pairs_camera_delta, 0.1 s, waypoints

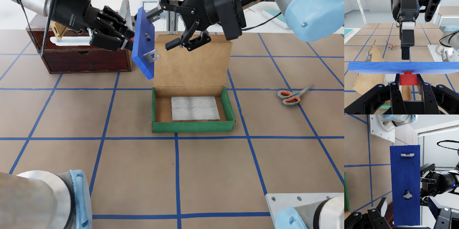R -32 -186 470, -89 31 33, -45 -56 -70, 80. L -87 -169 486, 84 34 42, 2 76 -65, 36. Camera 577, 2 -65 -76

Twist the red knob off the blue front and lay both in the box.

R: position x=-28 y=+12 z=+11 rotation rx=+0.2 ry=-0.8 rz=+0.1 grip=+1 | L: position x=+0 y=+0 z=+0 rotation rx=-0.2 ry=+0.0 rz=-0.2 grip=-36
